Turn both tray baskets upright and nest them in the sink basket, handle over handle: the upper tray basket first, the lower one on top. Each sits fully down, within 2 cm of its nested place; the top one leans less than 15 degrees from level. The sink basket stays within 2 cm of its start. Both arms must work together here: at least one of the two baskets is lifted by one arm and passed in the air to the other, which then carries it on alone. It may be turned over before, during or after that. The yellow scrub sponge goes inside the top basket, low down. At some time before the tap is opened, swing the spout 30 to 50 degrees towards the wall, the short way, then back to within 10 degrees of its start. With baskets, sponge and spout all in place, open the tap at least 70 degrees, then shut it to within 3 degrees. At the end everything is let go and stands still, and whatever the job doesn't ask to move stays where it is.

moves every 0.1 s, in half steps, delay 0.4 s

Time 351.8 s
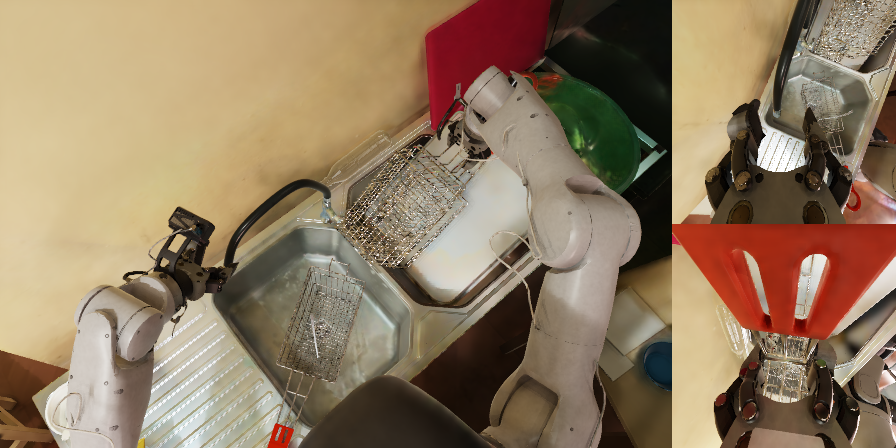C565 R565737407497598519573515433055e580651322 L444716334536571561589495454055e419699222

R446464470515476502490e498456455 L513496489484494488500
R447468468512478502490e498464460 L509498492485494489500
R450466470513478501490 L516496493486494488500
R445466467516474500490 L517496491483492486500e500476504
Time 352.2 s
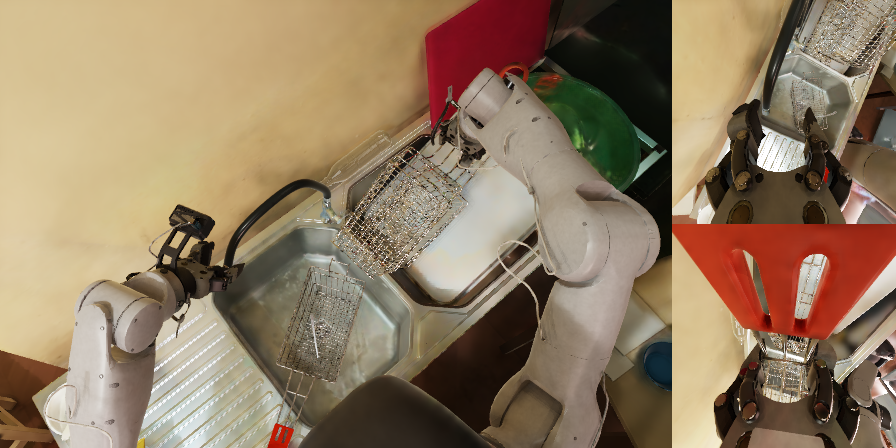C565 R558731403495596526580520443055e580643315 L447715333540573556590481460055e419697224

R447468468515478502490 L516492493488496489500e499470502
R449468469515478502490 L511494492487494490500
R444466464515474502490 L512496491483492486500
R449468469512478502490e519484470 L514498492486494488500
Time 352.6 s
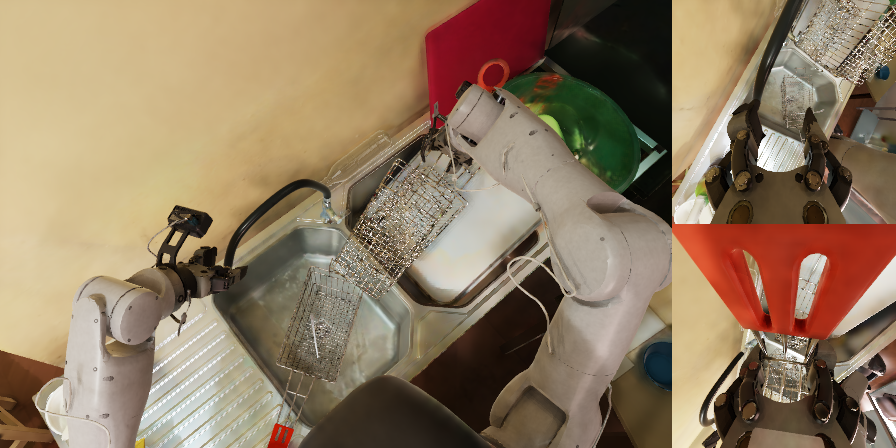C565 R548725396489593534588525460055e580636308 L450715330545575549589468467055e420694225

R451468468515476502490e523486472 L516496493486494488500e501476503
R444466464517472503490 L518492489483494486500e501472503
R453472469512478502490 L507496492487494490500
R456472468514476499490 L512498491486492488500
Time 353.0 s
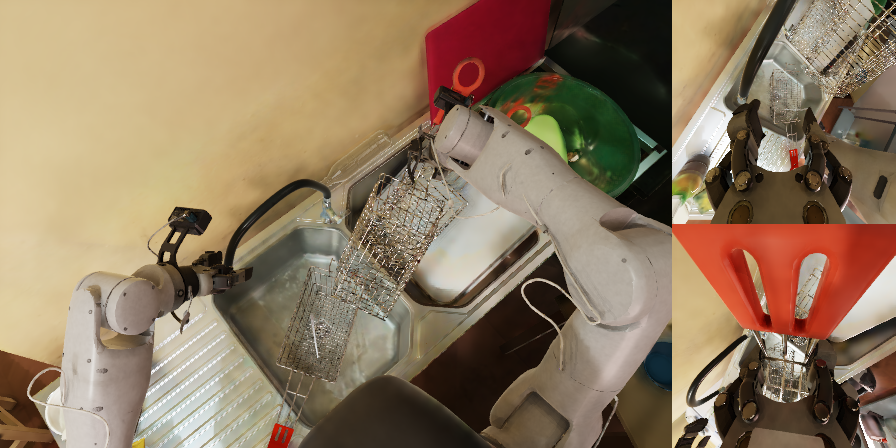C565 R539720390484590541593528476055e582632301 L453714329549575543587457475055e420690226

R451472461519470499490 L519498487479490484500
R446470453521466500490e525490468 L523496488479492481500e505478507
R451472456521466500490e527494472 L522494489479492481500e504476505
R454474456521466500490 L513498489477488485500
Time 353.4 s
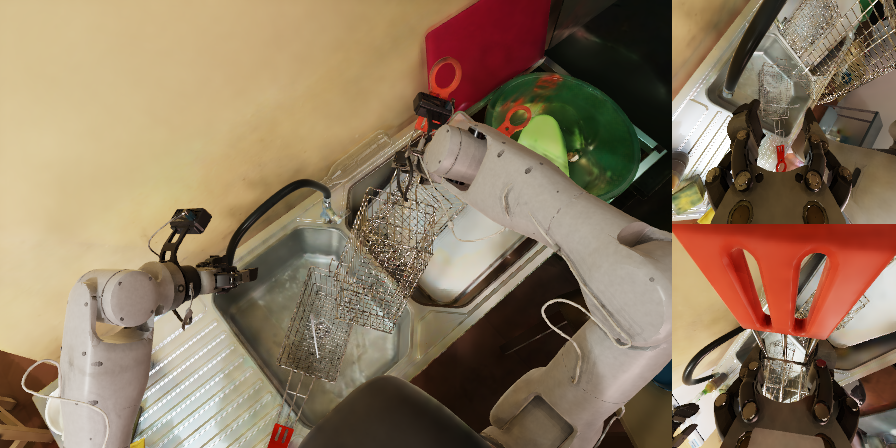C565 R531716384476585546595529495055e585629295 L456713326555575538583447484055e421687227

R456476457520466497490 L518500489478488483500
R456476457520466497490 L520500488479488484500
R456474457522466498490 L519502490478488483500e500488500
R457476455522466498490e524500481 L519504490478488483500e501486498
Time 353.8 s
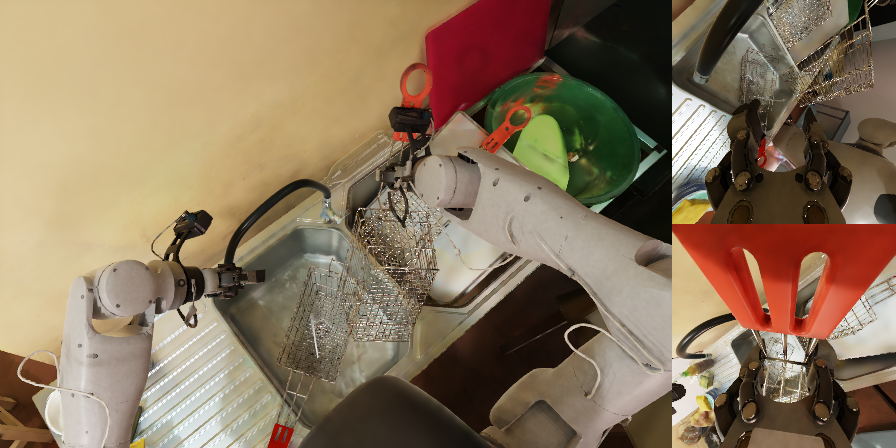C565 R521712376465579551594527522055e588628290 L460712324563572530575434500055e422685228

R457476455520466497490e524502486 L511506492477484487500
R454476456519466499490 L514506492478484486500
R456474457521466500490 L514506492478484486500
R458476456521466500490 L514508492478484486500
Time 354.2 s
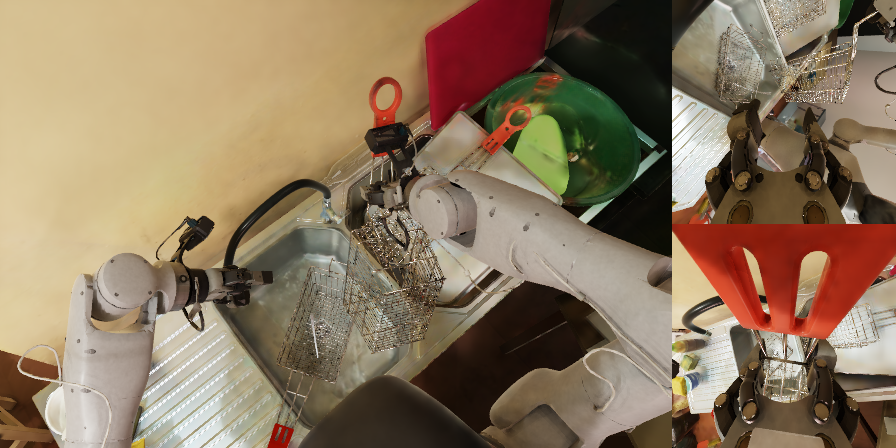C565 R513708367455572553586519547055e591627285 L464712321570567524565426517055e422685229

R458476456522466498490 L516506493478486486500
R457476455522466498490 L515506490479486484500e495496493
R458476453520466497490e512502495 L516506493479484484500e492494489
R459476450521468496490e515504494 L510510490477484487500
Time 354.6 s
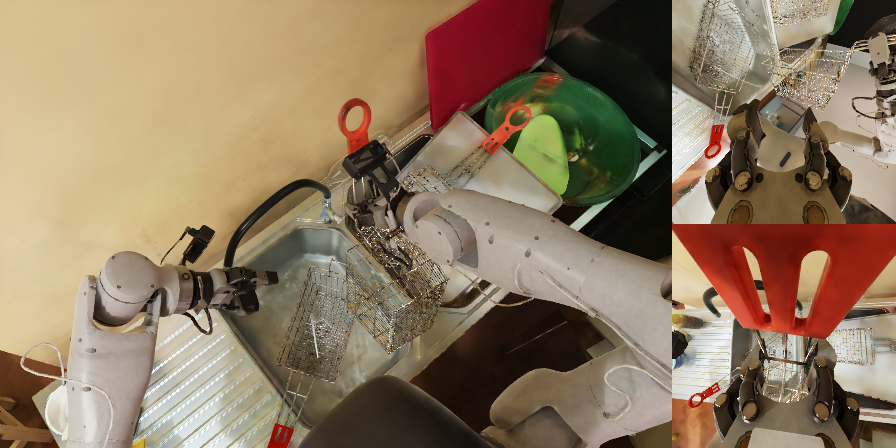C565 R504704359443566549572510569055e594627283 L468712320574564522554424537055e422685228

R457474446522468498490 L512508491477484487500
R456472443522466498490 L514510492477484485500
R458474444523466497490 L514506492479486484500
R458474444525468496490 L515506490478486486500e492500486
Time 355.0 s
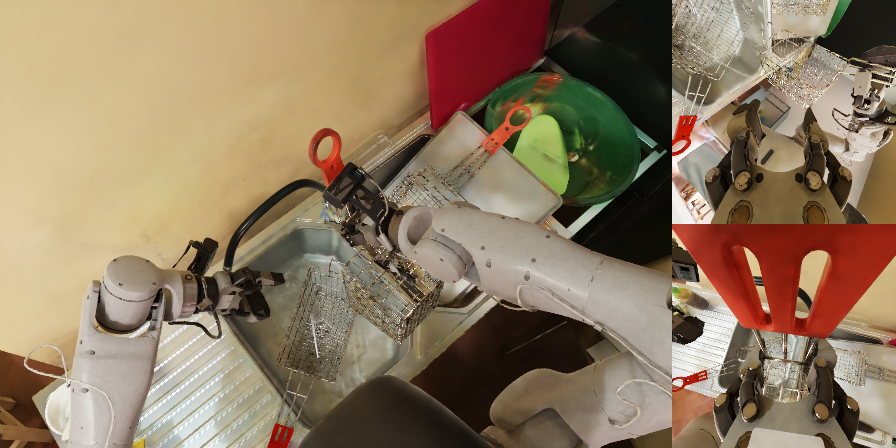C565 R496700350434561544554497584055e595627281 L471713318579558520540426553055e421686227

R459474442524468498490 L515506490478484486500e490494485
R459474442523468497490e507502499 L512512491477484487500
R461476446523468497490e506502506 L512510491477486487500
R474482465513480498490 L508506493487492490500
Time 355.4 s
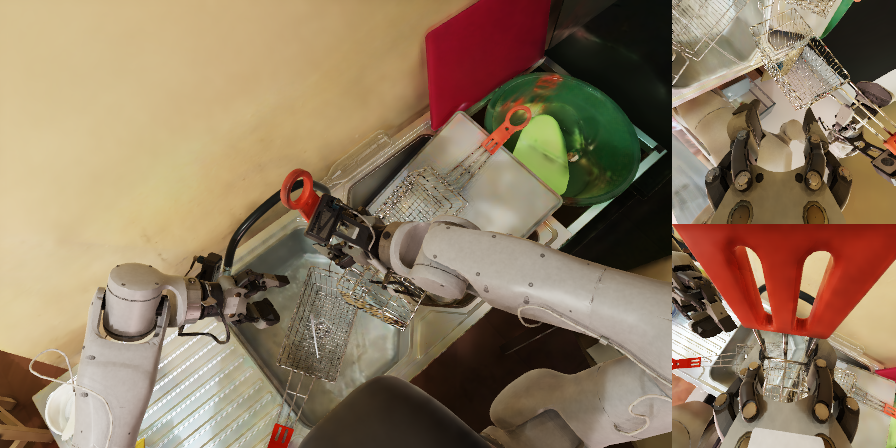C565 R488696339426556537533482593055e596627279 L475713317584551520525432569055e420689225

R479484472510484499490 L506504494491492492500e494488490
R477484471514482499490 L506504494486490492500e493474487
R475482470514482499490 L504510493487492495500
R481488476510488499490 L503508495490494497500
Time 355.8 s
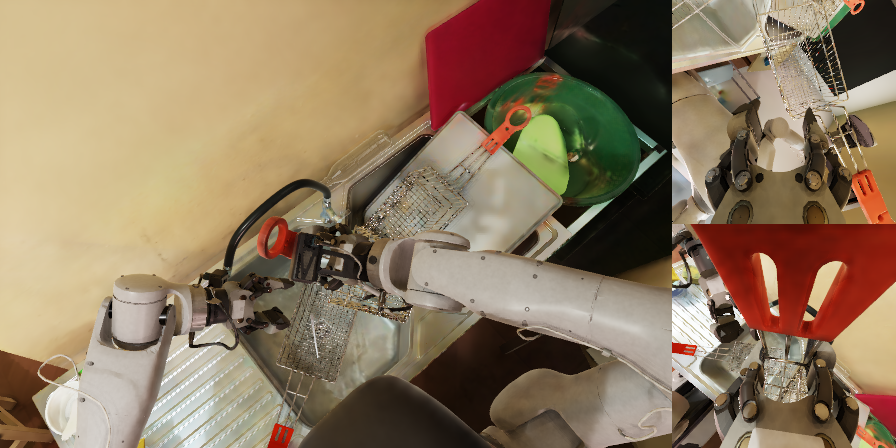C565 R481692329421554529513469594053e596626278 L478715315586546521513440579055e418690223

R485488482507490499490 L502506497491494495500e497480494
R486490485507490499490e502502508 L502506497492494498500e498474495
R486490488507490499490e502502508 L499506497493496501500
R488490489506492501490 L499506497496496500500
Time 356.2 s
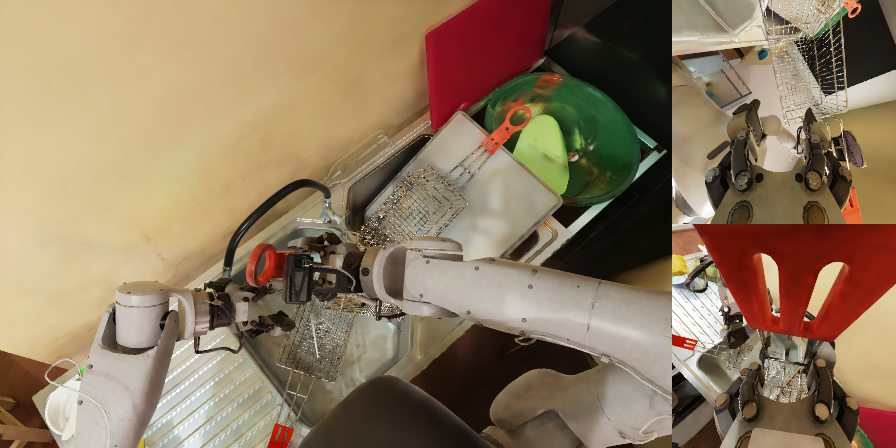C565 R478690323419553524503462593053e595626278 L479715314588543523505446584055e417688221

R490490490506494501490 L498506499497496498500
R492490491504494500490 L499504497495496497500e501468498
R492492491505494498490 L499504497495496497500e503460499
R492490491504494500490 L497508496
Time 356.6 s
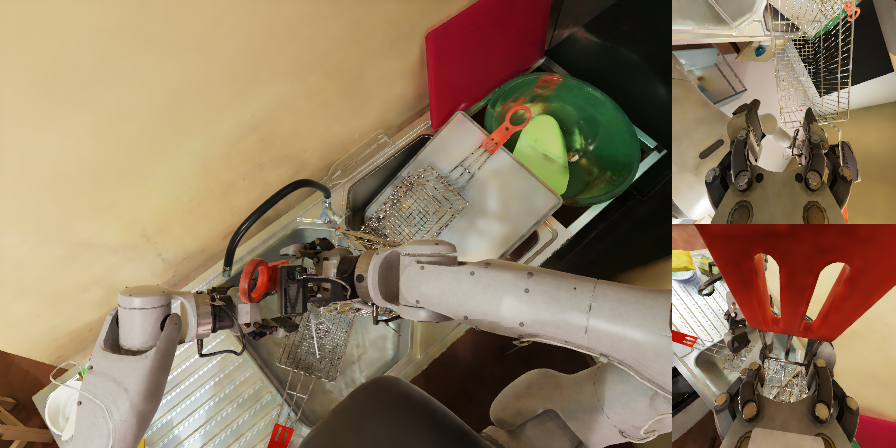C565 R476690321418553521497459591053e594626278 L480715314588542523501449586055e417684220

R494492494 L499506497
R497494498
R497494501
R497494501
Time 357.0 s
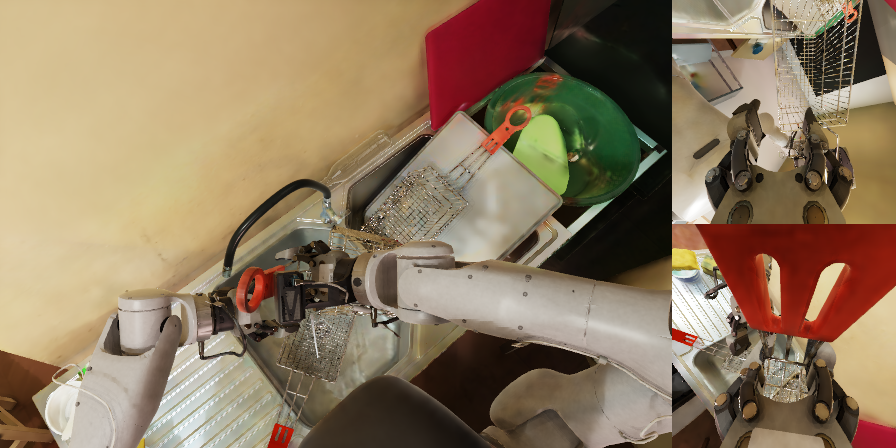C565 R474689319418553520493456590053e594626278 L480715314588540524498451587055e417681220

R497494501
R497494501
R498496499
hold
hold
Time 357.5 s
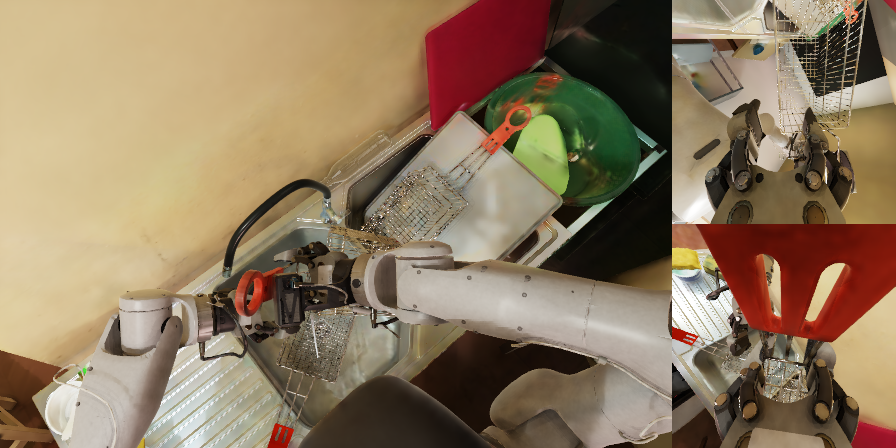C565 R474689319417553519493456590053e594626278 L480716313588541524499452588055e417681220

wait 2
L512506502497500501500
L526512503
L544520504
L553526504496504500500e518482526
L538518501e519472524
L530516501
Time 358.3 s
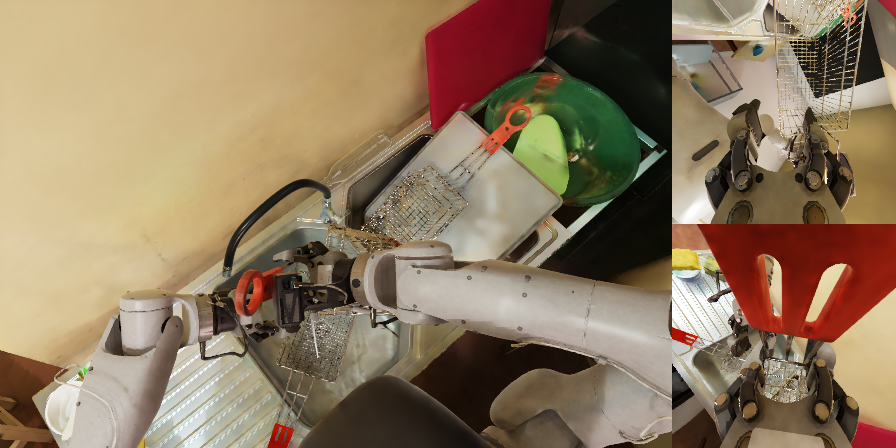C565 R474688319417553519493456589053e594626278 L482716314588542525498452588055e418680221

L528516504
L534518501
L525514500e515482518
L521510500497502501500e518476517
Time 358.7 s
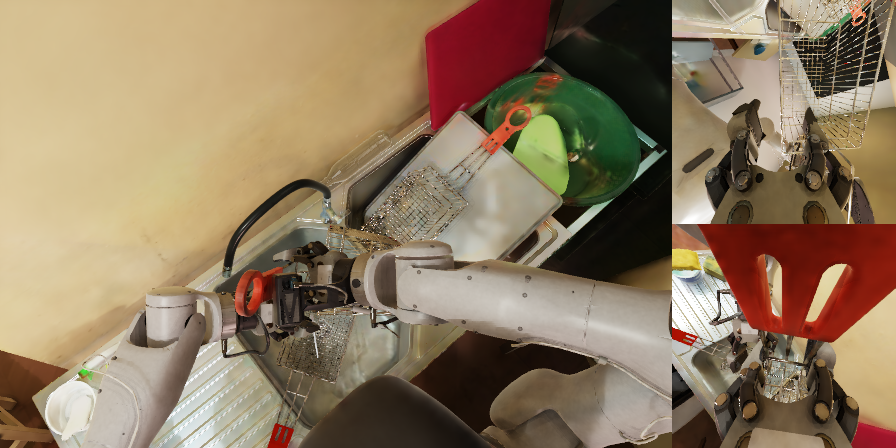C565 R474688319417553519493456589053e594626278 L489720315588542523499454589055e420678224

L516510500
L515508502
L513508501
L516508500498502499500e513486514
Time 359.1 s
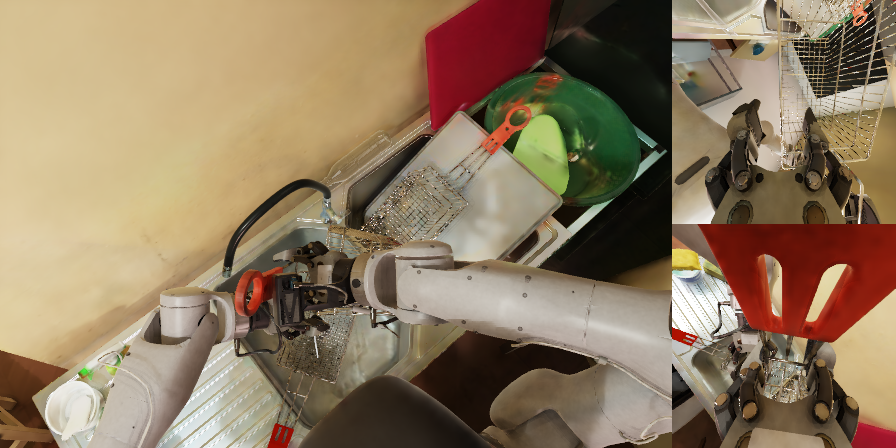C565 R474688319417553519493456589053e594626278 L494723316588542522499454589055e422677226

L516510500e516484516
L512508500
L504502500
L504500500
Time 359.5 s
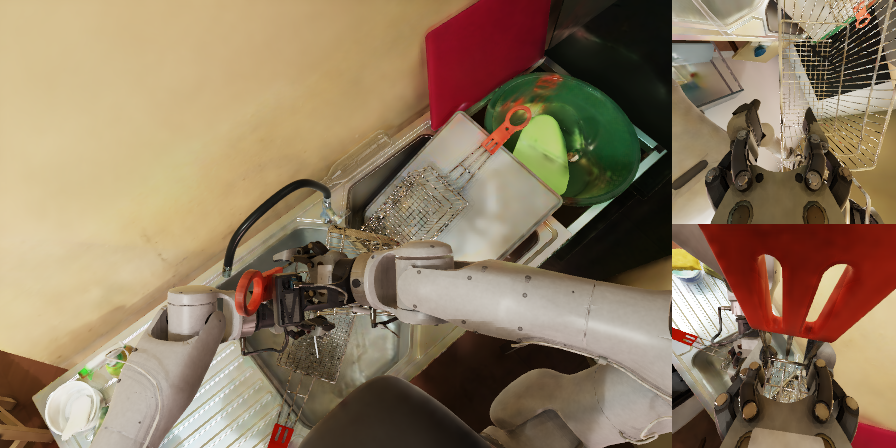C565 R474688319417553519493456589053e594626278 L497724316588542522499455589055e423675228

L504502500
hold
hold
L503502499500502500460
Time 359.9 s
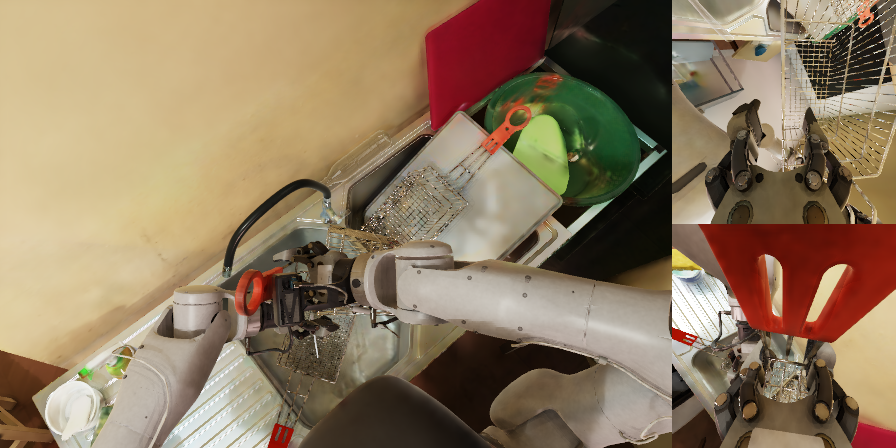C565 R474688319417553519493456589053e594626278 L498724316588542521500455589055e425673229

L500500500500500500460
L500500500500500500460
L501500498500500500476
L500500500500500500490
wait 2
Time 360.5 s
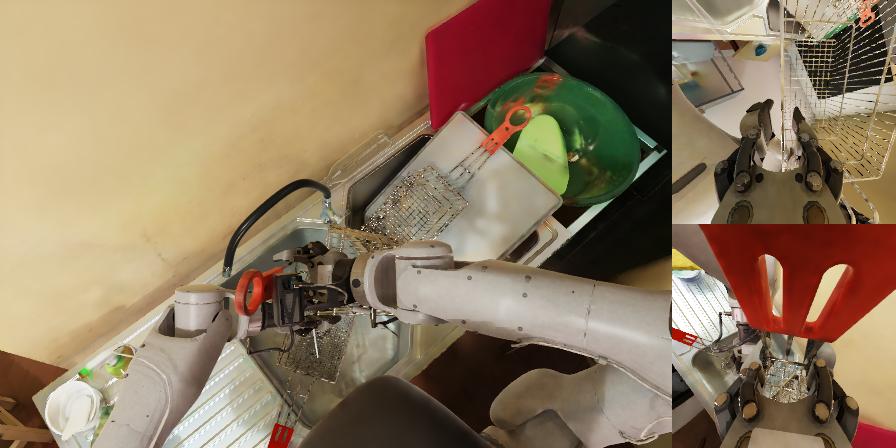C565 R474688319417553519493456589053e594626278 L498725316588542521500455589009e425673230

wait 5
R500500500500500500532
R500500500500500500532
R500502500500500500527
R501506498501500498508 L504492500
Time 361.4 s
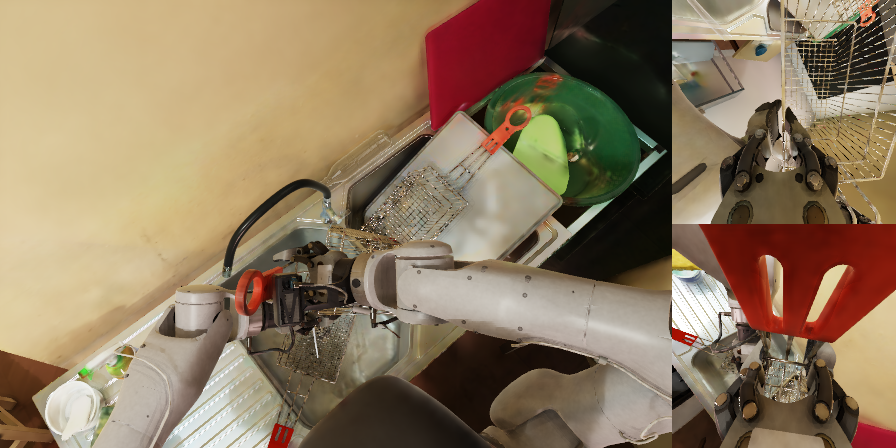C565 R474688319417552519493456589053e594626278 L498725316588542521501455589003e425673230

R501506498 L503492499
R503506499 L503494499
R502504501 L503496499
R523490499 L500496500
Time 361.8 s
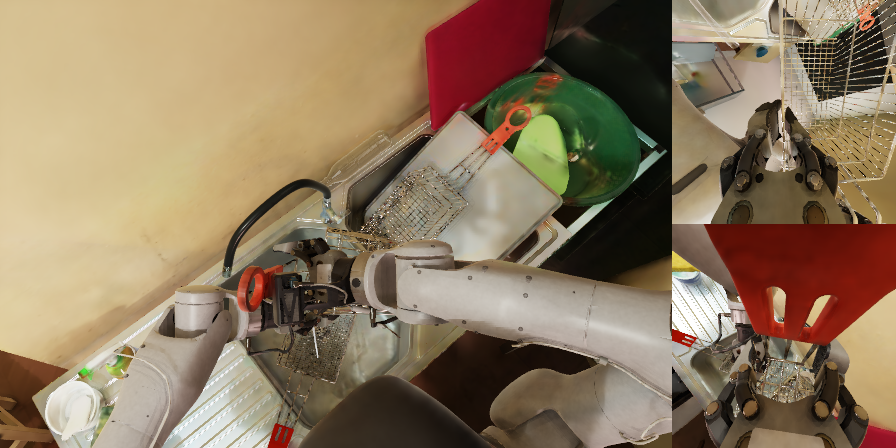C565 R474687319417552520493455589083e594626278 L498726316588543521501456590003e425673230

R546478496498502499500
R559468506498508503500
R566470514497512505500
R552478513496510503500e560528488 Le509484505
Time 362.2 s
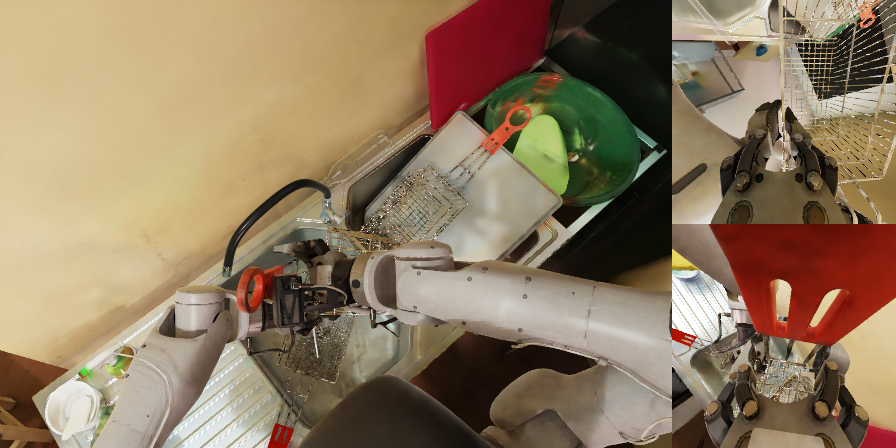C565 R475688318418553519492455589083e597627277 L498725316588543521501455589003e425673230

R547488526495512504500e551528499 L493504496505504503498e506484501
R551496540493518505500 L485514489510506506498
R546500540494518503500 L483514493509504505498
R539506545494518503500 L478516490511504504498
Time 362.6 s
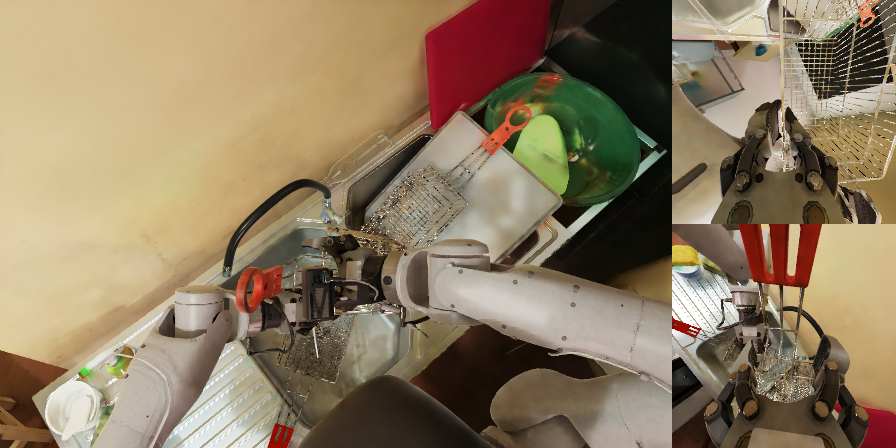C565 R487683320419553524498457590083e607630272 L498724316588542521500455589003e425673229

R539514554494522503500 L476518486517508507498
R542520560492524502500e519516515 L470522483517508507498
R526512535495514502500e516514516 L482514487510504503498
R523512536494514503500 L482514487510504503498
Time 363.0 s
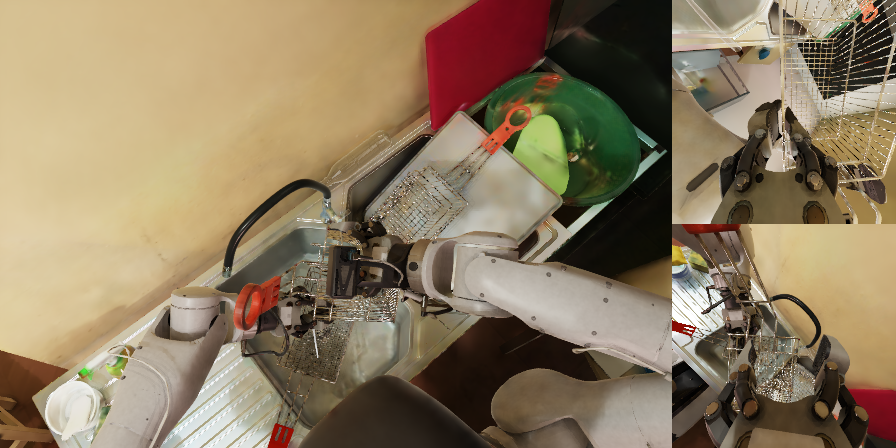C565 R496683328420552531510461592083e614634272 L495726315587544521506447585003e424671228

R532514553493520505500 L478518486515508506498
R538520563491524504500 L472522484517508507498
R525514542494516503500 L481516489511504504498
R525514542494516503500 L482516487511506504498
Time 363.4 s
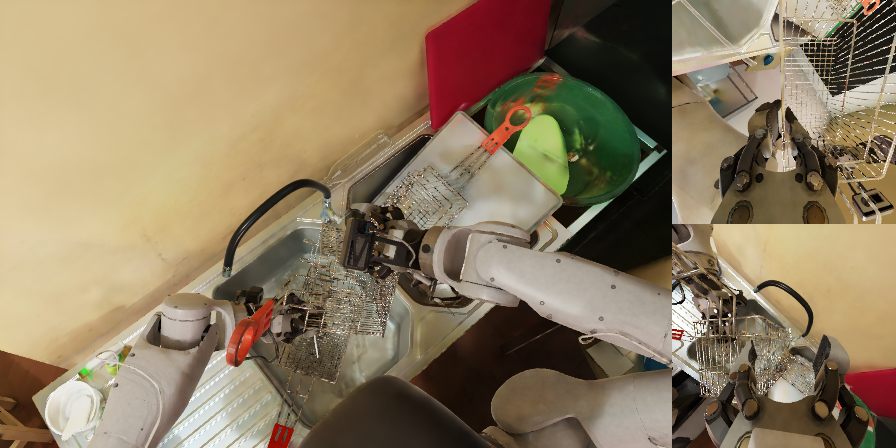C565 R502687337425553539522465591083e616636273 L491729312586545522513439578003e422672226

R534518554492520502500 L479518484515508506498
R540522564492524502500e503508523 L473522483514508508498
R527514542495516502500e505508519 L482516487509506505498
R524516539494516503500 L486512492509506505498
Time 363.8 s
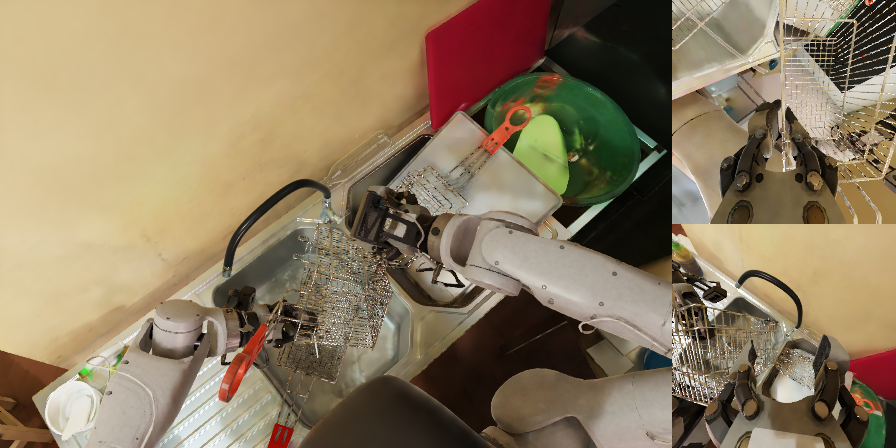C565 R508690347429553546535470589083e616637275 L487731310586547522519431570003e421672223

R532518553492520502500 L484512491514508508498
R538524563489524503500 L479516488516508509498e491508488
R527516545494516503500 L486510492509506505498e492508491
R527516542494516503500 L491506495509508505498
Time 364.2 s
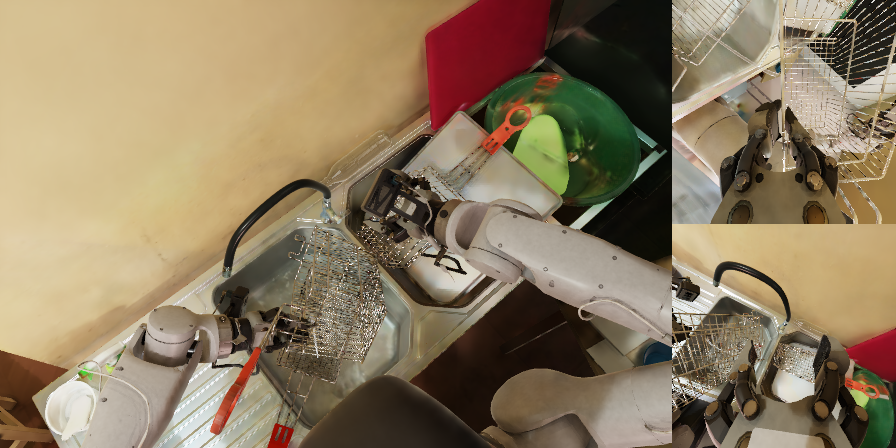C565 R515693357435554553547474584083e616637278 L483734308585549522526426562003e419673221

R534518554492520502500 L493506496513510510498
R541522562492524502500 L490508497514510512498
R527518542495516502500e501508523 L493504496508508507498
R526518540494516503500e501510526 L494504499507508508498
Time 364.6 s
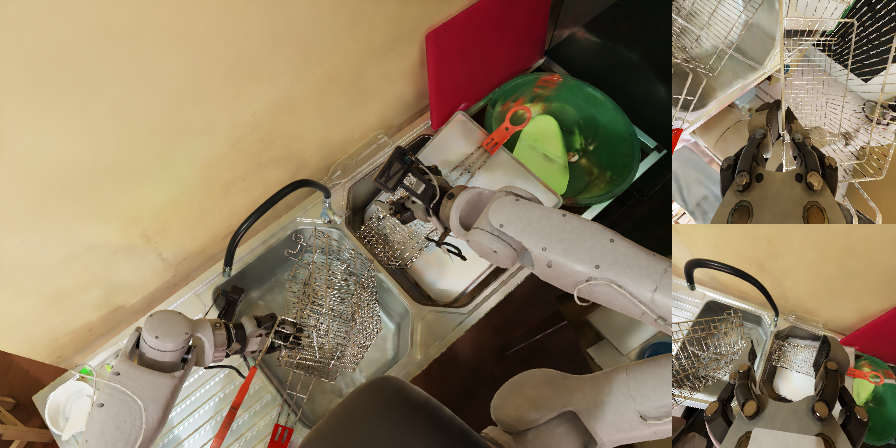C565 R521696367441556558558479579083e615637282 L480736306583551522534422553003e418673220

R533520551491522504500 L495506502511510513498
R542524560491526504500 L495504502513512514498
R526518540495516502500 L496504500507508508498
R528522536495516502500 L497504501506510510498
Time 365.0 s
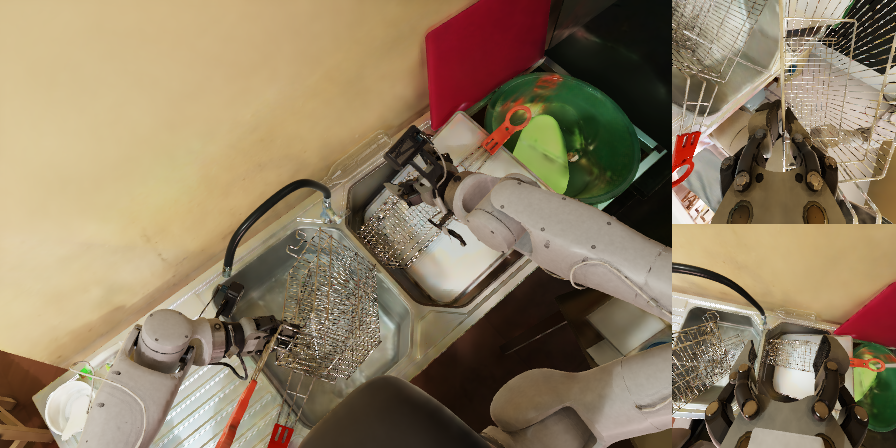C565 R527700376448558563568484571083e614638286 L479736306581555521542421545003e419672220

R538526547494522503500 L496504503510512515498
R542528551493524505500 L498502503512514516498
R544532548494526506500e506520531 L496502503512514516498e504494505
R547536547496530507500e507524532 L496502503512514516498e504496505
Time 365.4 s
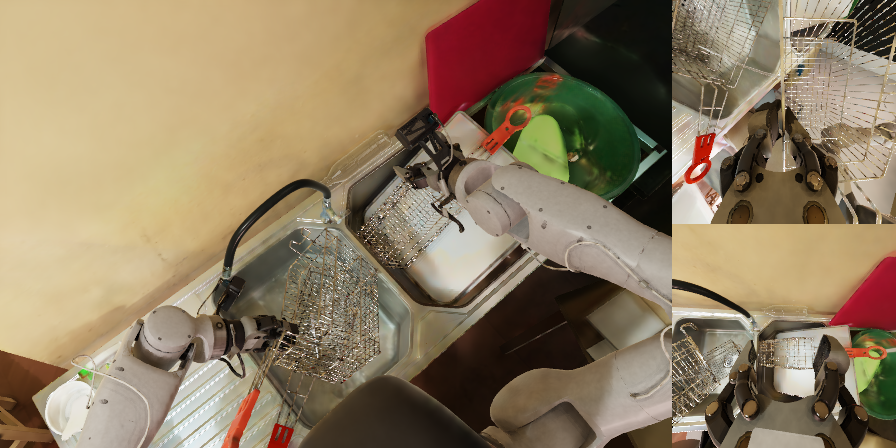C565 R533703385456560567578488561083e613639291 L478737306578560519551422536003e420670221

R539534536494524506500 L500498504511512513498
R541536532494524506500 L498500503513514514498
R548538536496530507500 L498500503514516517498
R542536528496526507500 L498502503510512515498
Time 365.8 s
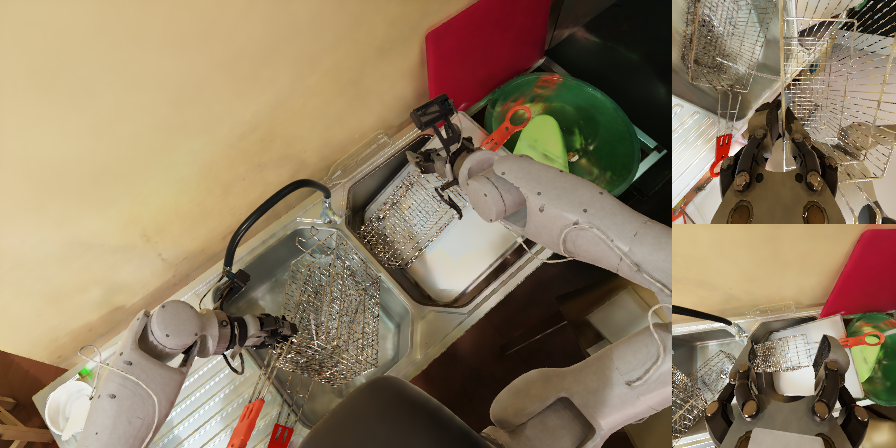C565 R542709395467561573589493545083e613642296 L477737307572567517563426523003e421668222

R540536527496524507500 L500502504510512515498
R548540534498528508500 L497504505514516517498
R540536527497524505500 L498504503513514514498
R540538527496524507500 L497508505512510516498
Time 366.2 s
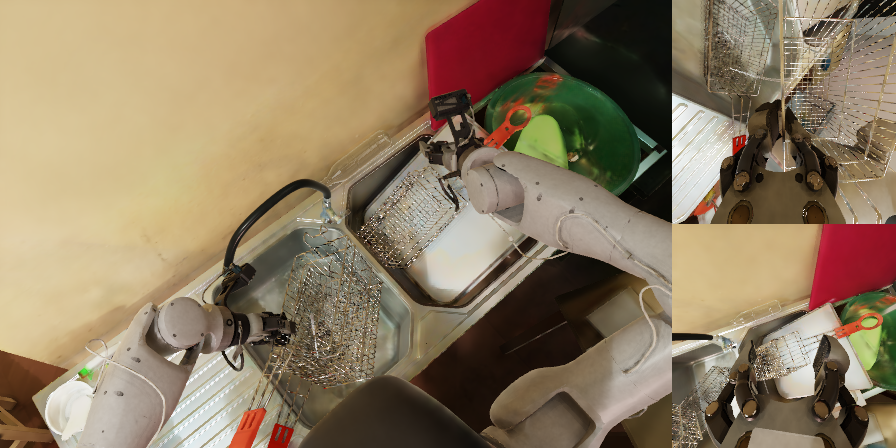C565 R551716402478562576596499529083e613646301 L477736307567573516572432510003e423666223

R546538533498530508500 L493512508513510519498
R540536527496524507500 L496510507510510515498e503496502
R536536525496524507500 L495512509512508516498e503498504
R546536533498530508500 L497516514515508518498
